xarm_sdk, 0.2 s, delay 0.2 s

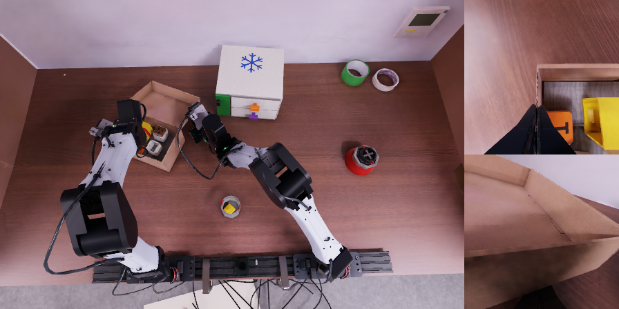R 503 171 44, 72 62 -33, 65 -76 0, 0. L 370 380 99, 22 52 -83, 92 -40 -1, 2. Camera 29 34 894, 36 -1 -93, -2 -100 0
right.set_servo_cartesian([502.6, 171.4, 44.4, 179.4, -70.8, 41.4])
right.set_gripper_position(0)
left.set_servo_cartesian([369.9, 380.0, 98.9, -179.5, -34.0, 66.3])
left.set_gripper_position(22)

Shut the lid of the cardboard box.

right.set_servo_cartesian([508.0, 169.9, 120.0, 178.8, -73.0, 44.8])
left.set_gripper_position(0)
